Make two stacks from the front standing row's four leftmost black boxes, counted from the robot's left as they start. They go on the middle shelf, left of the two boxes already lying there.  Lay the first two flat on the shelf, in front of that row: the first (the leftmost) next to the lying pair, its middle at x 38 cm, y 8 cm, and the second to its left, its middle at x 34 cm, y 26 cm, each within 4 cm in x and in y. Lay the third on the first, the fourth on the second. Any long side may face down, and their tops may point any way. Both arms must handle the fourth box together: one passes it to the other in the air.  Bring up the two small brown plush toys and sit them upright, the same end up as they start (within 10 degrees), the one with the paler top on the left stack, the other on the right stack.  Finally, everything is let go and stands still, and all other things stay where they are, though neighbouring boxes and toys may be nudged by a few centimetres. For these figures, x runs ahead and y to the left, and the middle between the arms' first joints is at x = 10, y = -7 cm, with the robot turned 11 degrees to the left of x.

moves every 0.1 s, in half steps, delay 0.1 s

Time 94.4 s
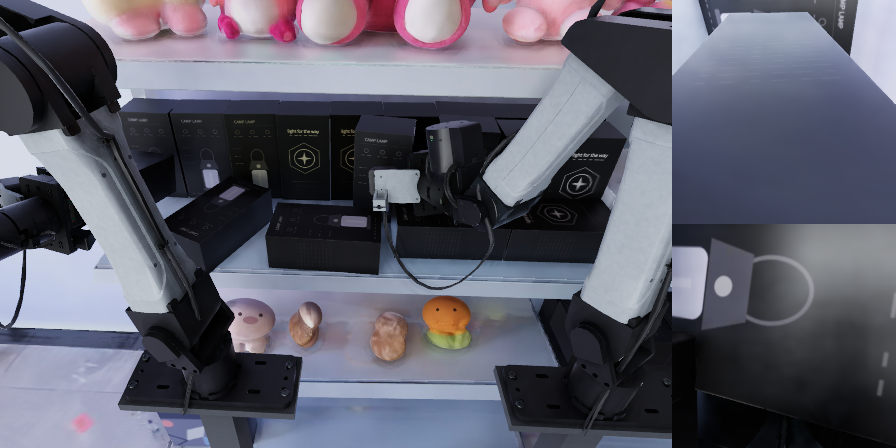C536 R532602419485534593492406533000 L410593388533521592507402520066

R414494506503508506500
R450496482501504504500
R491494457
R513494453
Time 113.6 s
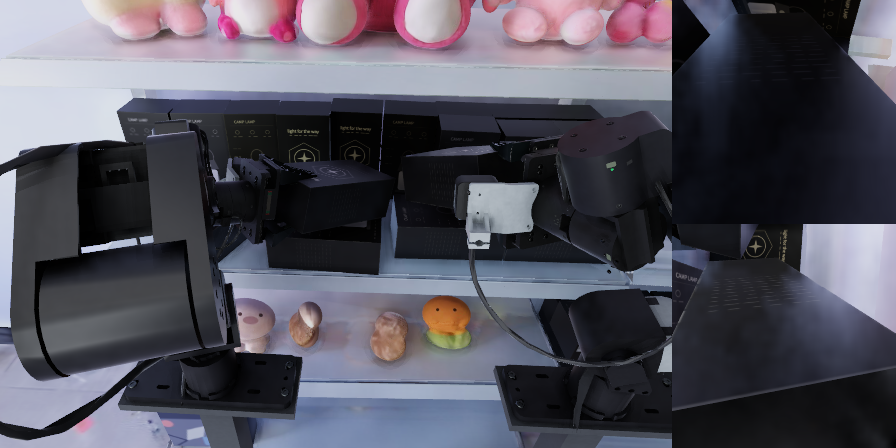C536 R548573366471523593494403522073 L489593383581525552516404521065

R505504503 L486534514502488512490
R507498503 L485528521499488520534
R504498501 L486526529496488527534
R504496501 L487530531493490532521
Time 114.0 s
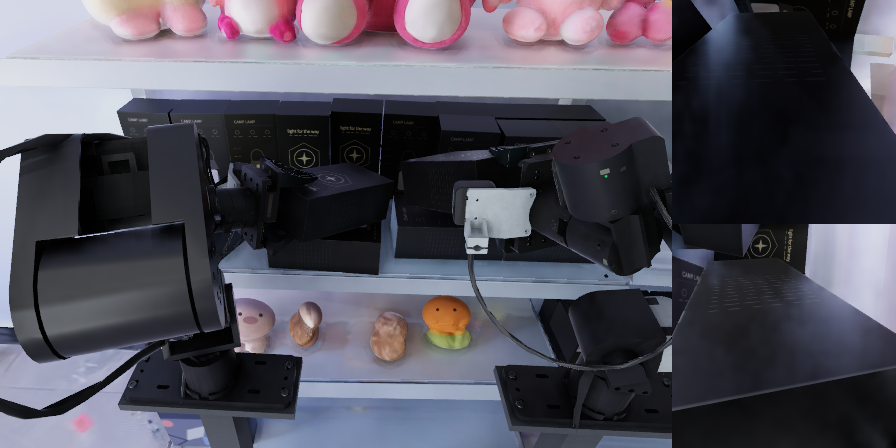C536 R549574366472523593494403522073 L490596383582527551517404523098

R504498501 L488524536498490537500
L475518530500490536500
L461514523501486532500
L454508518503486532500
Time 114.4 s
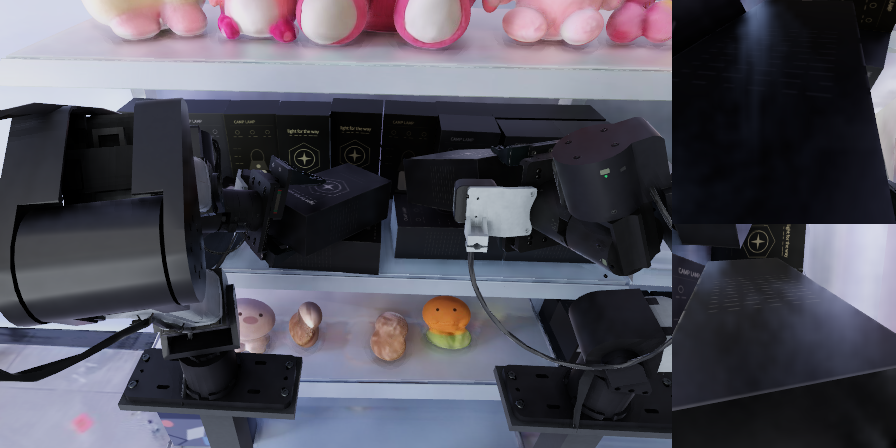C536 R549574366473522594494403522073 L491598382581536546524408529098

L452508516505488534500
L454506514505492534500
L451506512506494536500
L451510510504494536500
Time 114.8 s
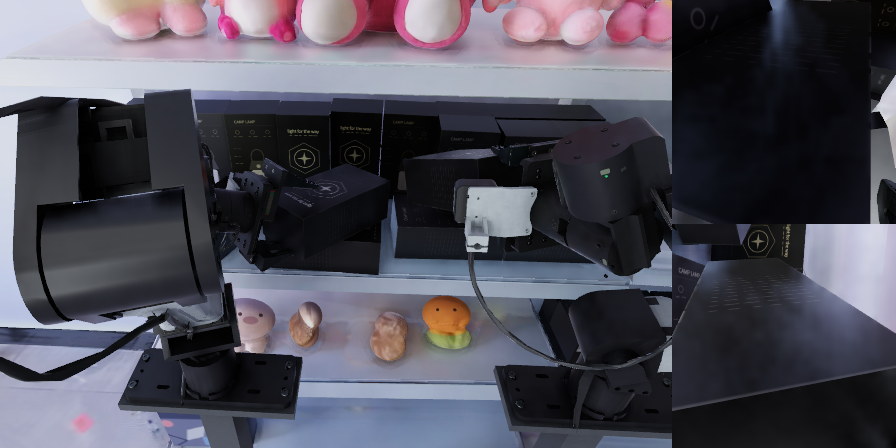C536 R549574366473522594494403522073 L487599380579542545528410535098

L450514506504496538500
L452516502500498538500
L451516498498500539500
L448518492498500537500
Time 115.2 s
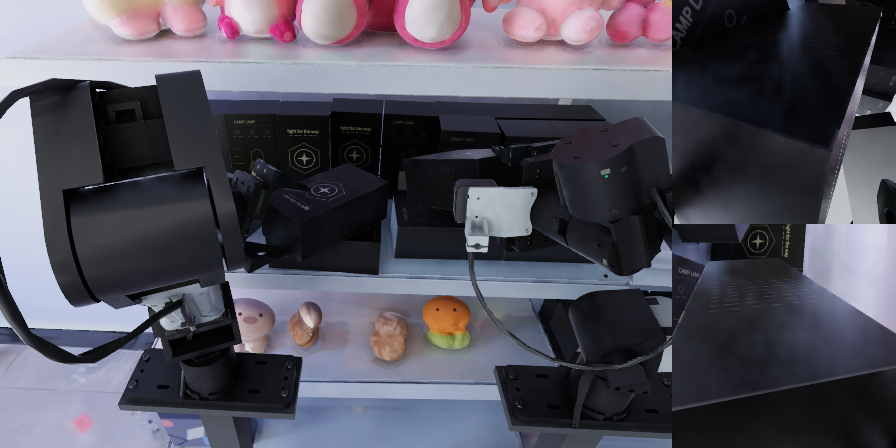C536 R549574366473522594494403522073 L483598377576547544532413538098

L447524488498502535500
L455530487498502535500
L463522494501502530500
R498502498 L467514497500502524500
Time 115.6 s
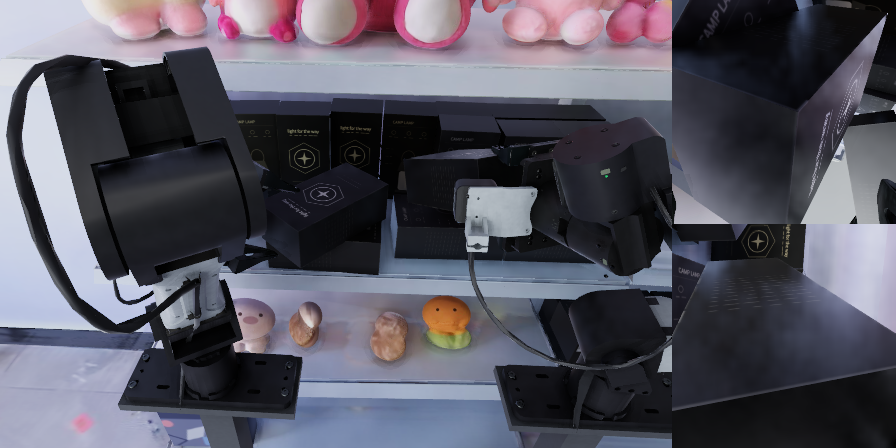C536 R549574366473522594494403522073 L480597375575549544535414538098

R498502498498498500490 L469508497497500521500
R496502499 L473506498497500517500
R496504499 L477504498499500516500
R496504499498496500490 L477504498496500515500
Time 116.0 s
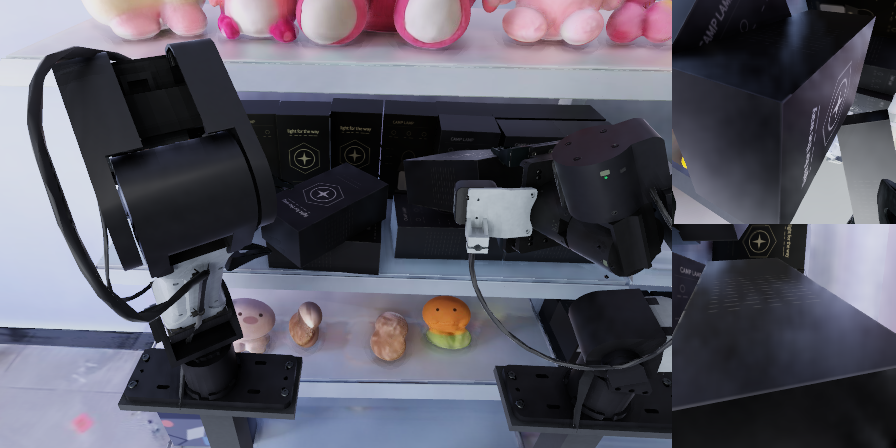C536 R549574366473523593494403522073 L478595375575548546534413536098

R493504497 L479506495496500515500
R493504497 L479512497495500517500
R494506499 L481518497495502517500
R494504499 L483520497493502517500
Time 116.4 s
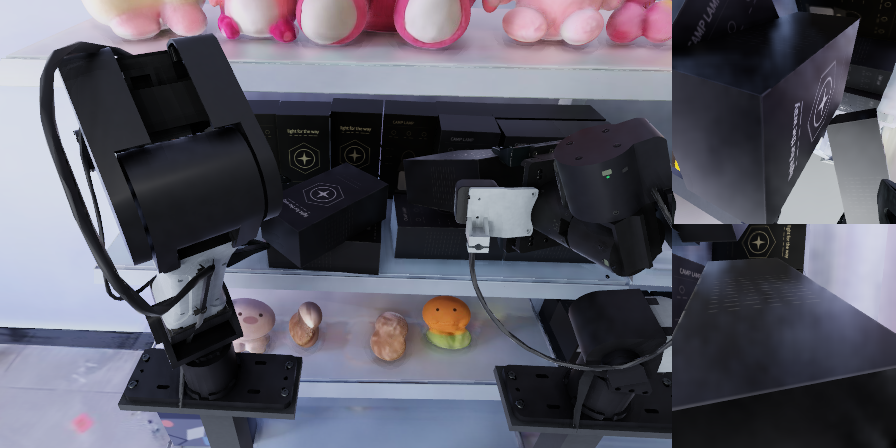C536 R549574366472522593494403522073 L478593375575546547532412535098

R494506499 L483522497493502517500
R496504499 L483522497491500518500
R496504499 L485522494491500518500
L487522494490500516500
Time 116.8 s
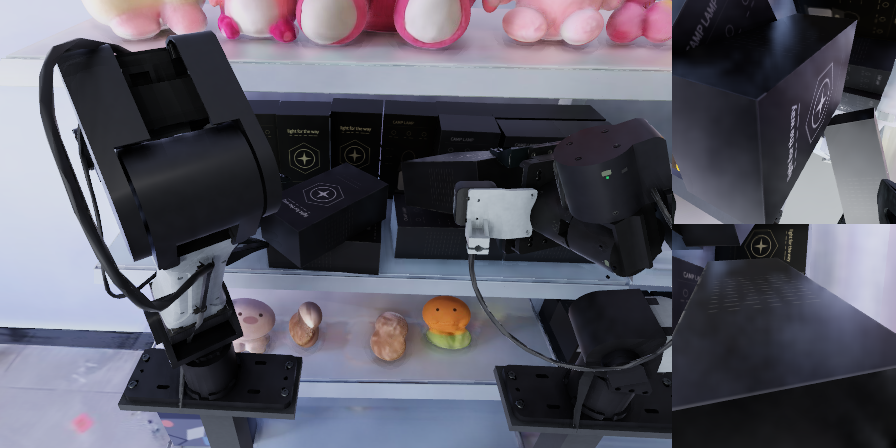C536 R548574365471523593494403522073 L477593375574547547534413535098

L489520494492500513500
L491516495493500509500
L493510497495500507500
L496506499
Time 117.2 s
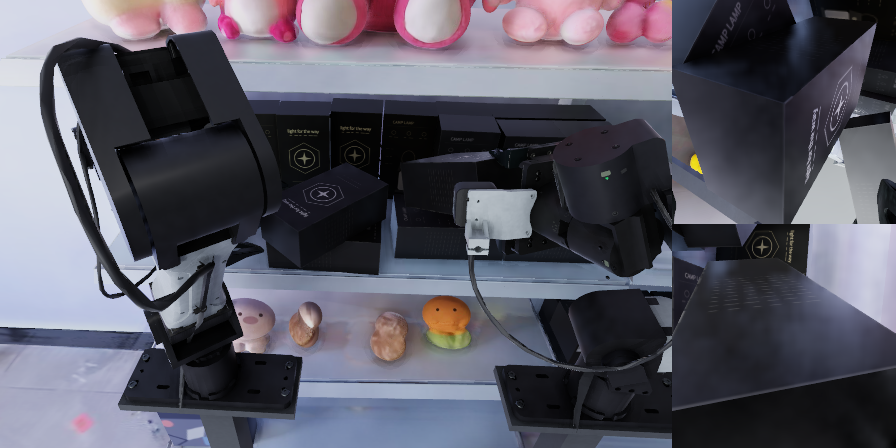C536 R548574365471523593494403522073 L476595375572553545538416538098

hold
hold
hold
hold
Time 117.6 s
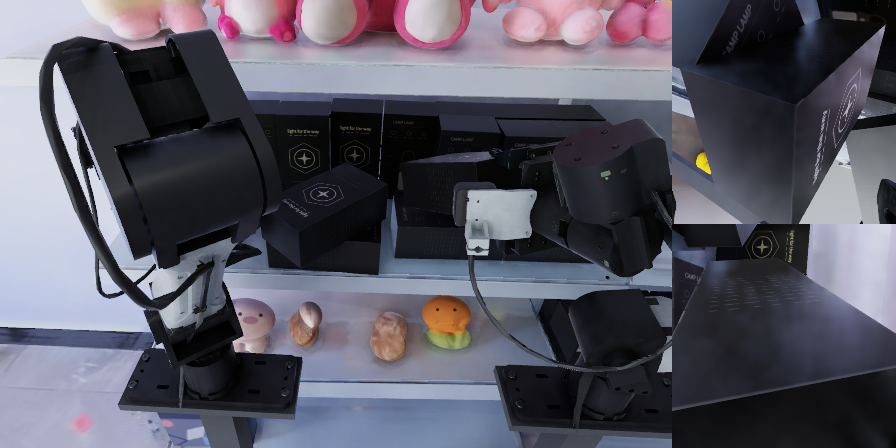C536 R548574365471523593493403522073 L476596375571554545539416538098

R488482502505496503490 L507474505507490491500
R474462504509490507490 L512450510512480484500
R461446506514484512490 L518430509517472477500
R452442506516482512490 L521424507518470471500
R442460503515478508490 L530430497515476467500
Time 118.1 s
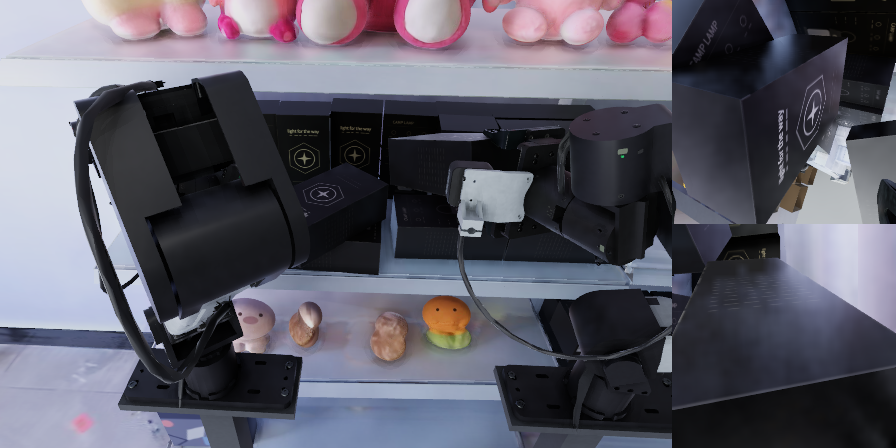C536 R543565367465512593506401515073 L476587376566546559534411531098

R436482502514474500490 L535440488512484464500
R432502503513474496490 L538456484506492461500
R430506503513472496490 L538468486502498461500
R430504503512470498490 L538480486498504462500
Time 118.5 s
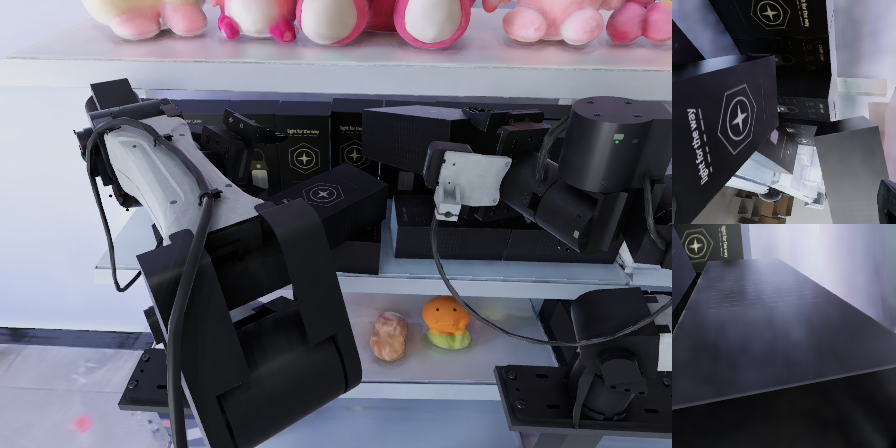C536 R535562369459503591509401507073 L479575376564531570525405519098

R432502503512468500490 L538490486496506460500
R430498505512466502490 L537502490492510461500
R430498507512464502490 L539508492490512461500
R431498509512464502490 L536514494486514462500
